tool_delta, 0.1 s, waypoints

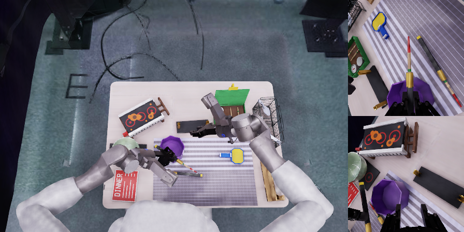R 101 1137 355, -58 79 19, 73 40 56, 36. L 6 1167 249, 61 78 15, -47 51 -72, 11. Camera 1281, 1 94 35, 100 -1 0

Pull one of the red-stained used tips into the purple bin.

R513473507512499493499 L466476486508498514489
